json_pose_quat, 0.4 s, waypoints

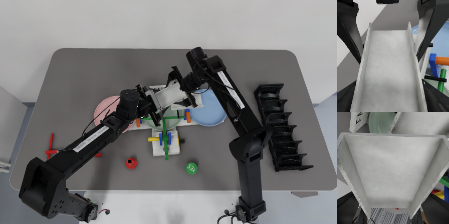R 423 -12 195, 3 60 -80, -79 -47 -38, 68. L 404 24 190, 59 -67 -45, -80 -45 -39, 68. Camera 16 7 896, 43 -1 -90, 1 -100 1
{"right": {"position": [0.423, -0.012, 0.195], "rotation": [0.288, -0.849, 0.425, 0.127], "gripper": 0.068}, "left": {"position": [0.404, 0.024, 0.190], "rotation": [0.104, 0.680, -0.513, 0.513], "gripper": 0.068}}

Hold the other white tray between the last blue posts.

{"right": {"rotation": [0.288, -0.849, 0.424, 0.127], "gripper": 0.086}, "left": {"position": [0.404, 0.024, 0.191], "rotation": [0.101, 0.682, -0.510, 0.514], "gripper": 0.026}}
